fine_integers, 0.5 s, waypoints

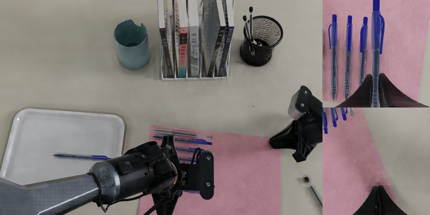R 288 -240 14, -5 70 -72, 80 -40 -45, 0. L 181 -8 61, 11 -15 -98, -99 5 -12, 7. Camera 3 -4 853, 40 2 -92, 1 -100 -2
28789,-23988,1448,-21392,-10967,-3816,0,18052,-805,6144,21260,-22553,2909,726

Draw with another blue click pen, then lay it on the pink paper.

28694,-24266,1047,-21593,-11108,-3685,0,16023,606,2068,20467,-23352,535,0
